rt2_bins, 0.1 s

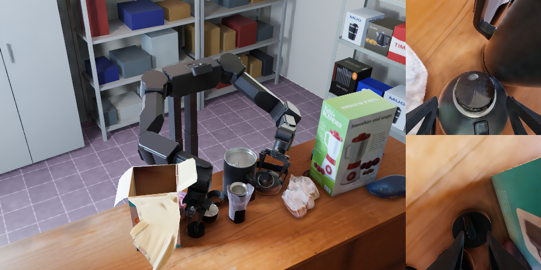R 726 -325 68, 13 -23 -96, -71 -70 7, 29. L 661 71 99, 22 -54 -81, -83 -54 13, 84. Base. Camera 1727 -856 1235, -72 41 -56, 49 87 0

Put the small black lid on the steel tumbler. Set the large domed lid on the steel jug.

0 128 128 128 128 128 128 180 128 128 128 128 128 128 40 128 128 128
